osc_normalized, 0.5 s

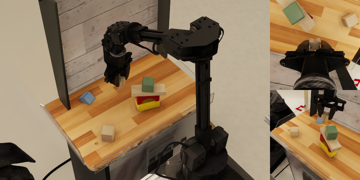R 305 4 104, 0 0 -100, -24 97 0, 25. Camera -355 455 966, 53 -40 -75, -62 -79 -1

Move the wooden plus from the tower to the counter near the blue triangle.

[0.051, 0.037, -0.254, 0.006, -0.007, 0.342, 0.44]
